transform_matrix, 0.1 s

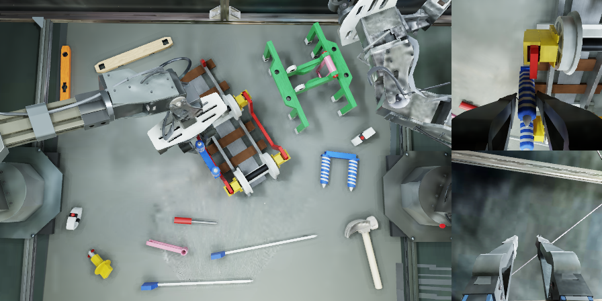R 323 -148 404, 96 28 0, -4 13 99, 25. L 101 49 99, -22 -12 -97, 53 -85 -2, 16. Camera -4 0 845, 13 -1 -99, 1 -100 1
right matrix: -0.279 -0.041 0.959 0.323 0.951 0.130 0.282 -0.148 -0.136 0.991 0.003 0.404; gripper: 0.025
left matrix: 0.818 0.533 -0.217 0.101 0.520 -0.846 -0.119 0.049 -0.247 -0.015 -0.969 0.099; gripper: 0.016

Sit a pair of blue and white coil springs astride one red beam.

right matrix: -0.279 -0.041 0.959 0.323 0.951 0.129 0.282 -0.148 -0.135 0.991 0.003 0.405; gripper: 0.026
left matrix: 0.820 0.533 -0.211 0.102 0.513 -0.846 -0.144 0.044 -0.255 0.010 -0.967 0.104; gripper: 0.000
